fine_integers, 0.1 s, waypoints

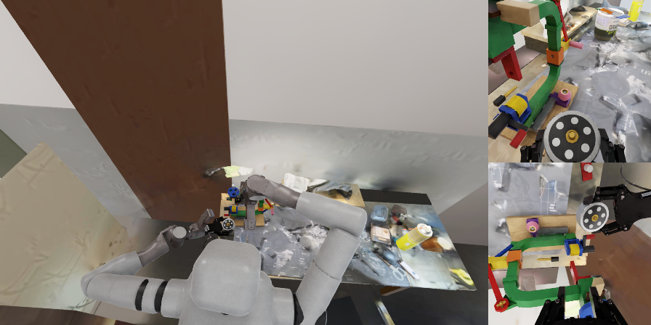R 420 -6 285, 26 22 -94, -13 97 19, 31. L 375 60 131, 43 -82 -37, -87 -48 5, 66. Camera -102 -39 1193, 65 4 -76, 8 -100 2
42037,-595,28472,-1521,28430,2998,3104,37544,5983,13115,19107,-10856,12499,6584

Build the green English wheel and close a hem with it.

41266,-2740,27457,-1538,28291,3626,3234,36271,5063,15003,18923,-10416,12774,5218
